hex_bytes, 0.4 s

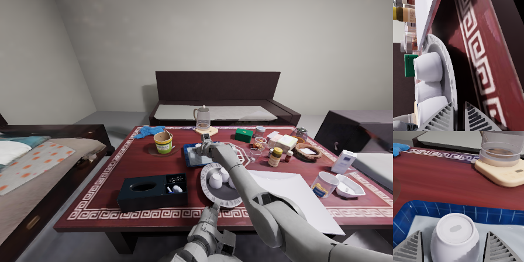R 25 575 760, -23 55 80, 96 0 28, 82. L 107 592 367, 39 42 82, -18 91 -38, 11. Base. Camera 624, 1 50 87, 100 -1 0

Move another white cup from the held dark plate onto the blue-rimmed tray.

88C7F54A07F780F7FB4DD800800800800800800F32800800800
